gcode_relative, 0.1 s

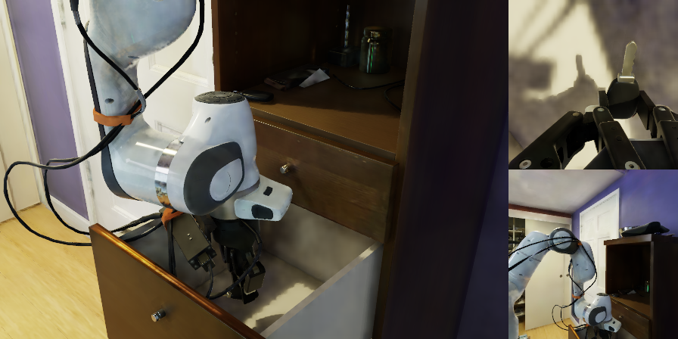R 490 -46 -55, 11 -2 -99, 28 96 2, 32. Camera 28 -562 512, 61 65 -45, 73 -69 0

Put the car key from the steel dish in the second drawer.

G91 G1 X0.5 Y-0.1 Z-4.7 A0.0 B0.0 C0.0 S0.0
